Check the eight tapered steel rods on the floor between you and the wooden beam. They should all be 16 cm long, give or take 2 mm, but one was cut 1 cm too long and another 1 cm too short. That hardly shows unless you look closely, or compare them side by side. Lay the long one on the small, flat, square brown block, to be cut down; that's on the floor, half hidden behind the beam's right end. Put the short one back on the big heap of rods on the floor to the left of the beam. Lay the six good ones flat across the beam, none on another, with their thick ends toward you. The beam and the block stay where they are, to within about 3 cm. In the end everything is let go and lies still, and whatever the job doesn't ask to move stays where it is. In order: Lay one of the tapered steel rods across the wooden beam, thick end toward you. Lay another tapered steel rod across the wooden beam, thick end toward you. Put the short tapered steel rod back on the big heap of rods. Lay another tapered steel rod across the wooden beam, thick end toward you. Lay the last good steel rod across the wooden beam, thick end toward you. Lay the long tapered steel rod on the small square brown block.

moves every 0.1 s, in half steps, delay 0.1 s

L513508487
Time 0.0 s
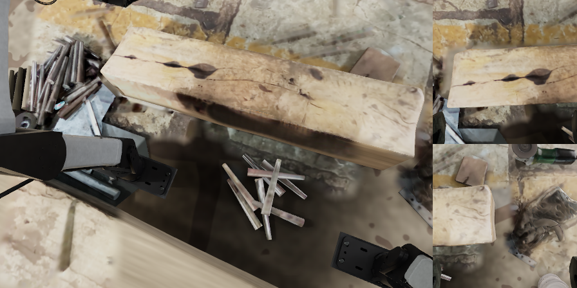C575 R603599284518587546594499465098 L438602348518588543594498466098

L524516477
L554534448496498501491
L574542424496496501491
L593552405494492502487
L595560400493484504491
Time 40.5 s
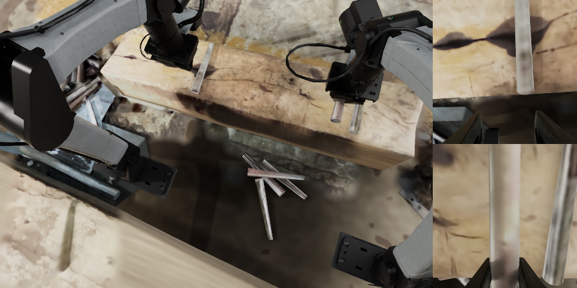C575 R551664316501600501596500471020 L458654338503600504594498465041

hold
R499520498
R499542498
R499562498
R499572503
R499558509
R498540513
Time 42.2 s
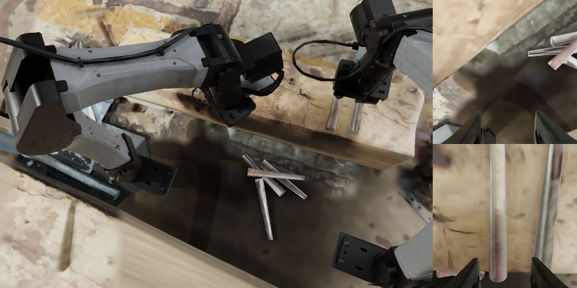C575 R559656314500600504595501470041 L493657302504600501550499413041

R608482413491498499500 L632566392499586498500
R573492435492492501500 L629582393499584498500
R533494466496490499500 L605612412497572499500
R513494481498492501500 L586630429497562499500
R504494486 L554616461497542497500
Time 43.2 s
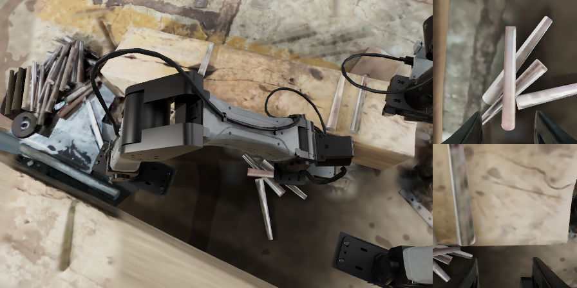C575 R574653302501600501596499471042 L522683279507600500491500400041

R501500496 L487526498496504506500
L487526498496502506500
L487524498496502508500
L489516499
L494506500
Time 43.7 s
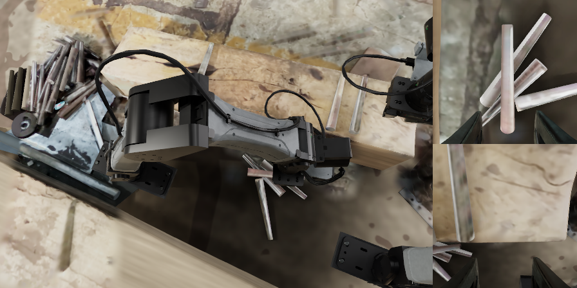C575 R574653302501600500596499471042 L521686278504600498489498401041

hold
hold
L499496503
L501496502
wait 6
L495516504
L487534506
L485562507
L494582506
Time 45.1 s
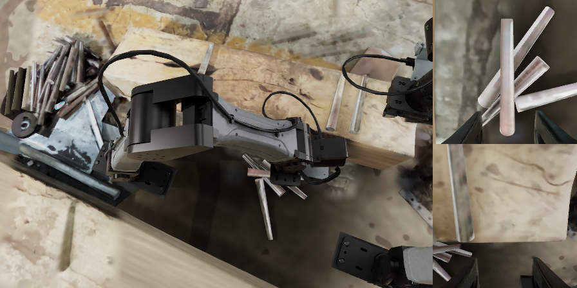C575 R574653302501600500596499471042 L518690279503600498489498401041

L503586503
L507582502
L509564501
L509552501
L507548502
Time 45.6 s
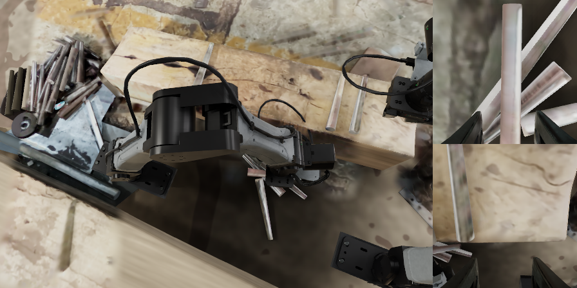C575 R574653302501600500596499471042 L518703279503600498490498401041

L503550501
L498544501
L496538499
L496524501500500500460
L496514499500500500460
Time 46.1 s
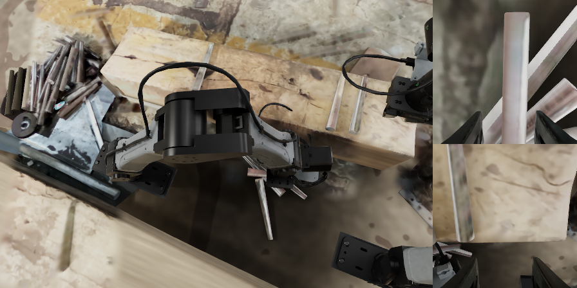C575 R574653302501600500596499471042 L519708279505600496489497401019

L494512502503500501481
L492512503503500501483
L492512503503500501483
L492512503503500501483
L492512503
L492512503
L492512503
L492512503
L492512503
L492512503
L492512503
L492512503
L492512503
L492498503
L492482503
L492446503
L494410502
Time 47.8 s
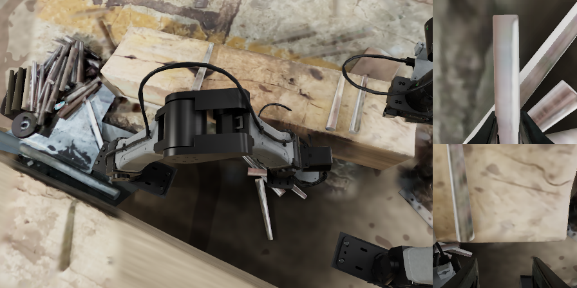C575 R574653302501600500596499471042 L519708279504600497489497401018

L496352508503488501490
L504308513501474497490
L497288535501452497490
L482290554502434499490
L447318586501418508490
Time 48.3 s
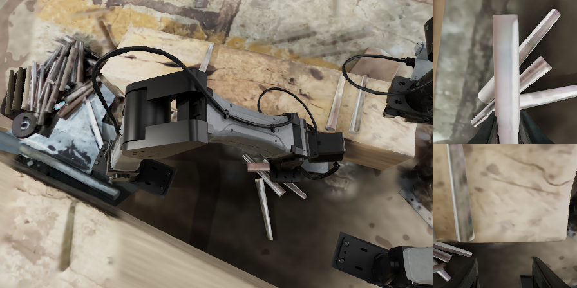C575 R574653302501600500596499471042 L520679283507600497506497400018

L419346605501408515490
R484502497500496500500 L399384627497402516490
R468502492500492500500 L392406638498400513490
R425504479502480499500 L394430643497402509490
R385502471504468499500 L399446644498406507490
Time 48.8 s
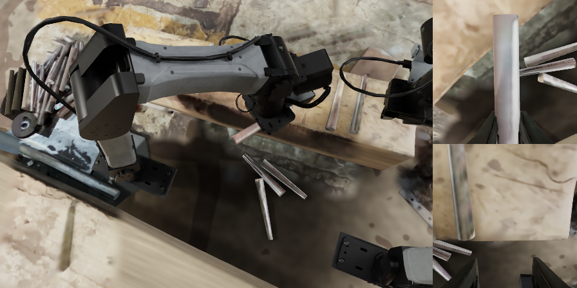C575 R571655300501600498597499474042 L503660310501600498563498423018

R353500465506452500500 L404464642499414504490
R343498466509446501500 L411472642499420503490
R343510466511438501500 L424490631500436500490
R342522465509434501500 L433512622500450500490
R347538465509432503500 L460534575498472501490
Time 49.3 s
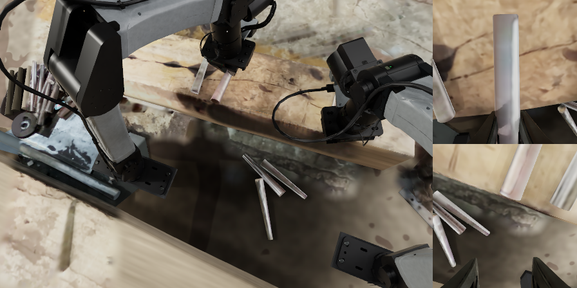C575 R538659290501600499599499516042 L484659340500600496594499466018

R348554469508430504500 L484542539500488500490
R362586473505430503505 L505522515
R370606476504432501505 L509508501
R398622486505442503500 L508498499
R418628496508450506500 L508496497
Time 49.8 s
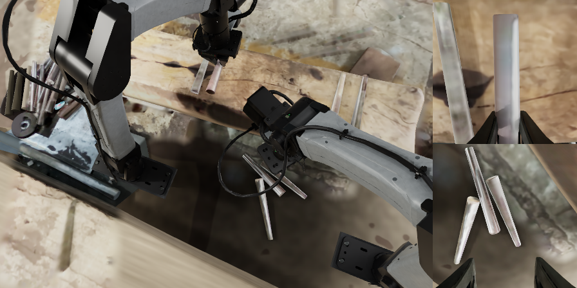C575 R512676281502600499582499557046 L481665346500600497596499472018

R449602507509466508500 L505496496
R465576514509478508500 L504496494
R473536520510488509500 L504496494
R478514516509492508500 L503496497
R485504507506494504500 L501496497
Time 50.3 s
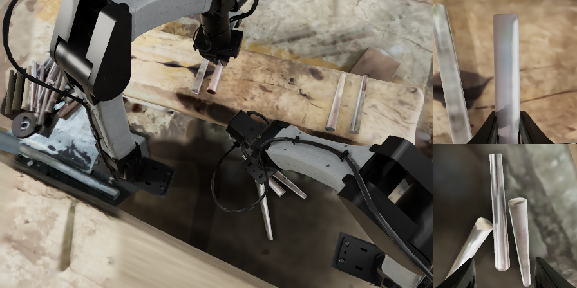C575 R507690282500600501575499566046 L481665345500600497596499471018

R491502503503494501500
R494502500502494499500
R496502499500494500500
R496502499
R497502499 L503496501
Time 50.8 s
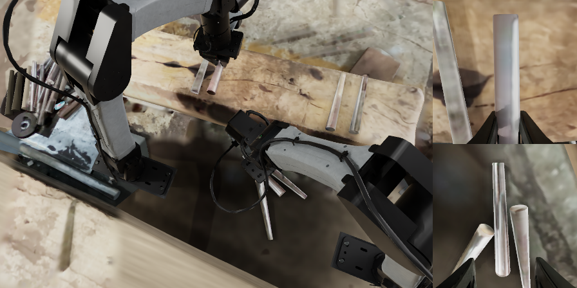C575 R506690282499600502574499568046 L481665345500600496596499471018

L503498503
hold
hold
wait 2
R487508511 L500520500
R477518520 L500542500
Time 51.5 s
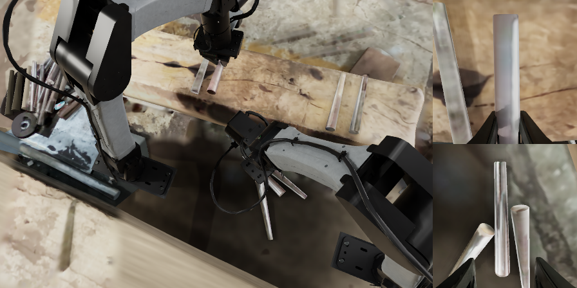C575 R506691282499600502573499569046 L481665345500600497596499471018

R468538530 L500562500
R465550533 L497578499
R472562524 L497568499
R482568517 L501552502
R489558510 L504528505503500497519
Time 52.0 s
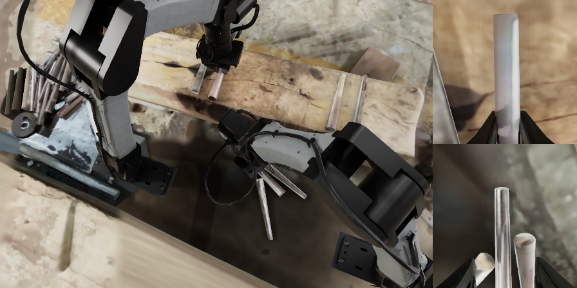C575 R502703286501600500573499569046 L481676345499600495596500471018

R489544510506500504500 L503514503503500497519
R489532510506500504500 L500510500502500499516
R491528510506500504500 L497510499
R495534504 L497510499
R499540503 L497510499
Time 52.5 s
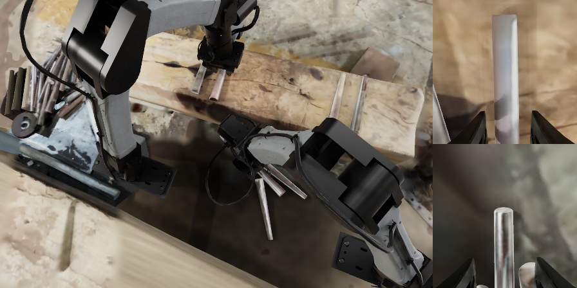C575 R500710287499600502573499569046 L481676345500600496596499471035

R500536500500500500492 L496510499
R500528500500500500492 L496510499
R501512502500502500460 L495510497
R503508503502502499462 L497506497
R507508502501502497482 L497504499
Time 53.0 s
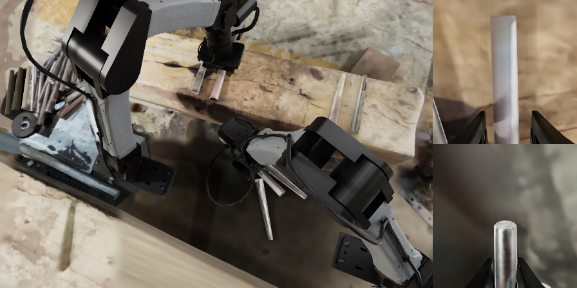C575 R499714287498600502572501569016 L482677345501600497596498471035

R509504501501502497486
R509502501501502497486
R509504501501502497486
R509504501
R509504501
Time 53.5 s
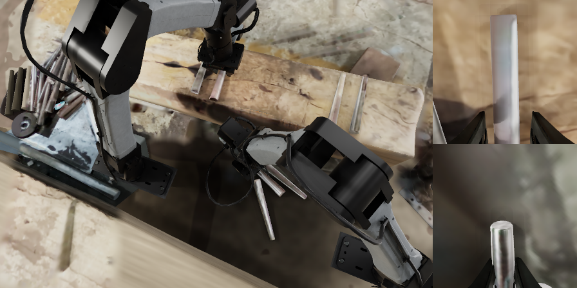C575 R499714287498600502572501569016 L481677345501600497596498471035

R509504501
R509504501
R509504501
R507504502
R507504502
R507504502
R507504502
R506504500
R506504500
R506504500
R506502500
R506504498
R506504500
R506502500
R506502500
R506486498 L497478499
R506470500 L497454499
R506426500 L481404494500500500506
R504382501 L469354496503500497506
R504320505500516500490 L460350494504500494500
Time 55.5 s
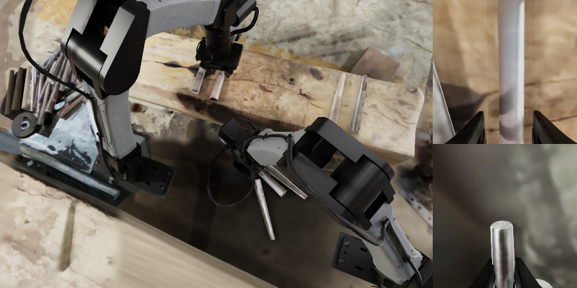C575 R501711286501600501572499569016 L479671343498600494596500471041

R497276516501530504490 L452368495504500494500
R511258532501550504490 L461424490
R527260544499564503490 L477464487
R566288558493576498490 L493480492
R596312567488582496490 L500480500
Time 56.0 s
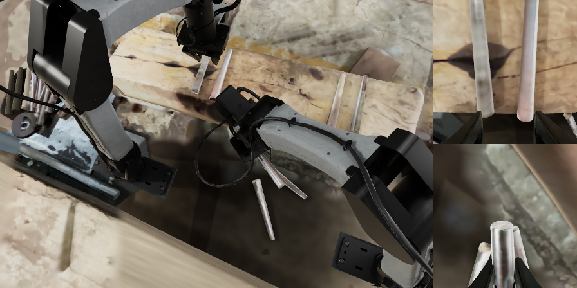C575 R502674297498600506588499547016 L473657342499600495596500472041

R623354583486586496490 L501480504
R633384594489584498490 L503480503
R636432602487580498490 L504480505505500496500
R632470603485572499490 L504482507505500496500
R617506596485560499490 L504484505
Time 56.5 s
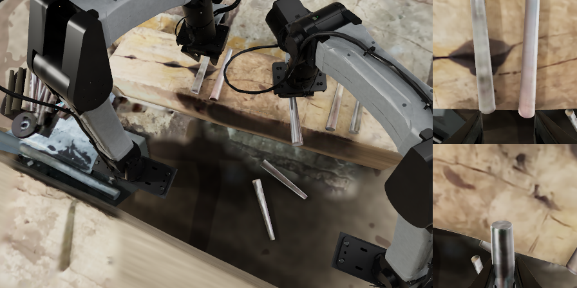C575 R527657324501600504600499493016 L473655342499600495596499471041

R603518588488548502490 L503490503
R563522548492530503490
R527520518495514504490
R495498491497504505490
R480482492500500506490
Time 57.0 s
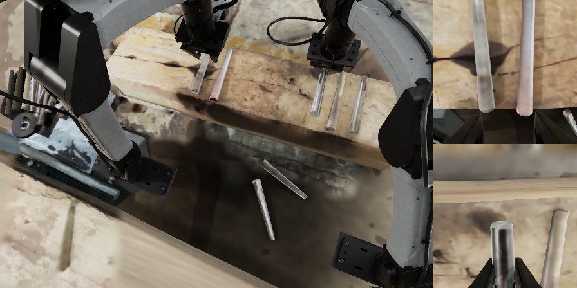C575 R544668336504600499596496471016 L474654343500600496596499471041

R481476494503500508490
R484470495503500508490
R485470494500500506490
R485466492500500506490
R485466494500500506490
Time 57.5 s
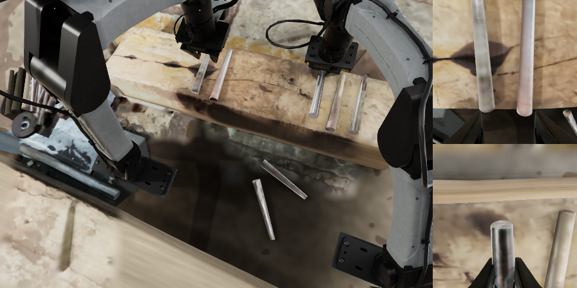C575 R543668336504600498596496472016 L474654343500600496596499471041

R488470496502500506490
R491474499
R496478499
R499478503
R499480504
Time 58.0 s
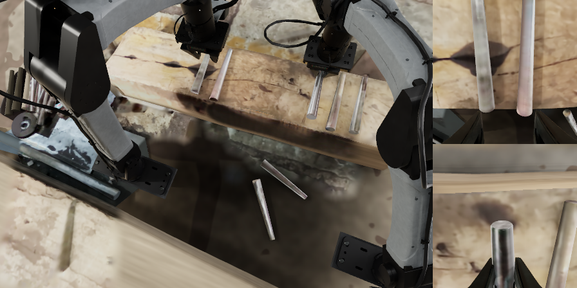C575 R542667335502600497596497472016 L474654343500600496596499471041

R499482504
R499488504
R501496502
R501504502
R501508502
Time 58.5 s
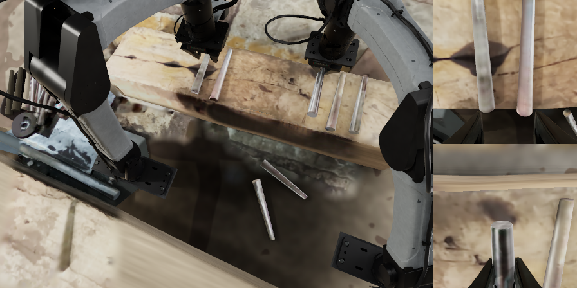C575 R542664335501600499596499472016 L474654343500600496596499471041

R501508502
R501506502
R501506502
R500506500
R501506502
R501506502
R501506502
R500526500
R500546500
R502566499
R503578495
R501568497
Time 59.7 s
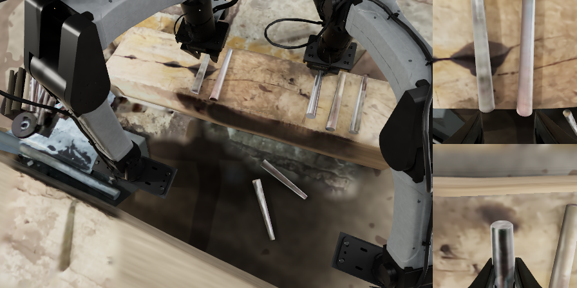C575 R542669335501600500596499472016 L474654343500600496596499471041

R500558500
R501542502498500501522
R501534497497500499522
R502512493495500497518 L511502484500506500500
R504494492 L523504469500514500500
